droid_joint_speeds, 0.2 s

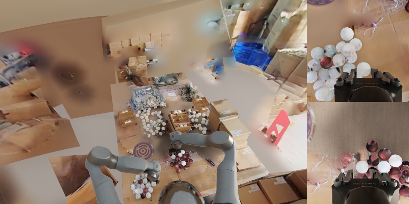R joints -152 -70 79 77 158 -39 40, 511 -123 58, 0 1 -100, 18 -98 -1, 41. L joints 159 61 -85 -114 -159 9 -58, 301 68 57, 0 0 -100, -19 -98 0, 36. Camera -51 68 1310, 70 -4 -71, -8 -100 -2

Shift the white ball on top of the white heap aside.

[-0.01, 0.00, -0.01, -0.03, -0.02, -0.02, -0.01, 0.60, -0.02, 0.04, 0.05, 0.02, -0.01, -0.02, 0.04, 0.76]
